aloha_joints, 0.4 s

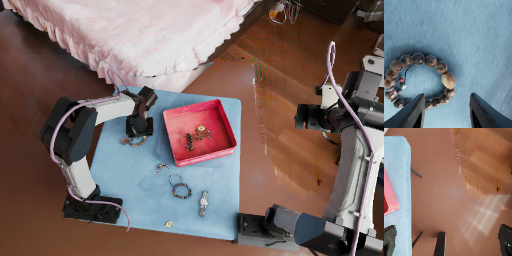R joints -14 74 90 -78 -5 -11, 278 -360 312, 47 -2 -88, -2 -100 1, 90. L joints -22 107 64 -47 0 -35, 291 195 33, -1 0 -100, 22 -97 -1, 40. Camera -104 -30 908, 46 3 -89, 11 -99 2
[-0.376, 1.864, 1.110, -0.828, -0.002, -0.603, 0.44, -0.236, 1.300, 1.573, -1.359, -0.093, -0.194, 1.00]

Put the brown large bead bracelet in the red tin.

[-0.380, 1.913, 1.077, -0.744, 0.005, -0.598, 0.44, -0.236, 1.300, 1.573, -1.359, -0.093, -0.194, 1.00]
